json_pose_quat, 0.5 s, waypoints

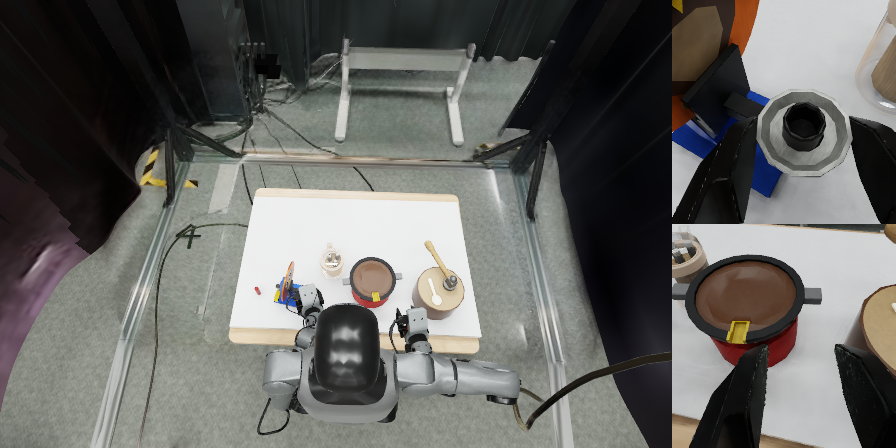R 199 -165 187, 89 17 -43, 18 -98 -1, 37. L 280 126 92, 82 24 -52, 28 -96 0, 50. Camera -124 22 1224, 50 1 -87, 2 -100 0
{"right": {"position": [0.199, -0.165, 0.187], "rotation": [0.054, -0.841, -0.073, -0.533], "gripper": 0.037}, "left": {"position": [0.280, 0.126, 0.092], "rotation": [0.071, -0.863, -0.122, -0.486], "gripper": 0.050}}

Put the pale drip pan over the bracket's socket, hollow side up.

{"right": {"position": [0.200, -0.165, 0.188], "rotation": [0.055, -0.840, -0.076, -0.535], "gripper": 0.038}, "left": {"rotation": [0.069, -0.863, -0.120, -0.486], "gripper": 0.061}}
